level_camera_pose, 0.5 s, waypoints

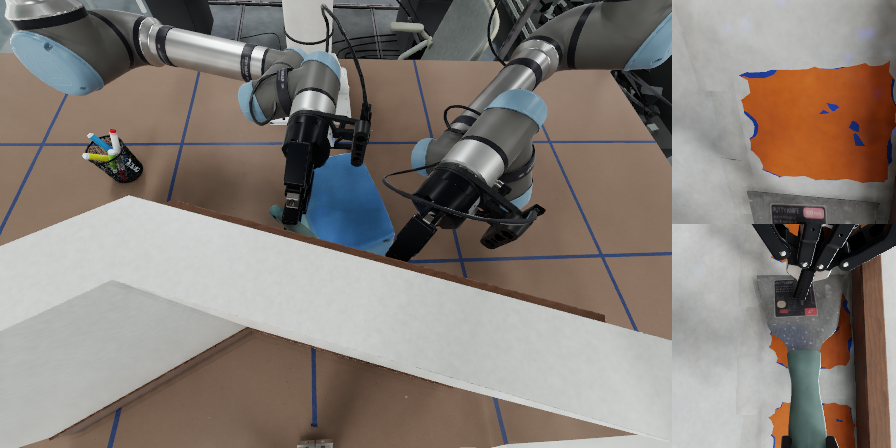R -44 357 168, -12 0 -99, 0 -100 0, 27. L 75 358 88, -65 22 -73, -15 -98 -16, 1. Camera 703, 5 91 42, 100 -5 0
R489589292488500401500400500027 L519590272435522427485402484001

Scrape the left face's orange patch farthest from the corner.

R496588290489500401500400500000 L526588270435521427485402485001
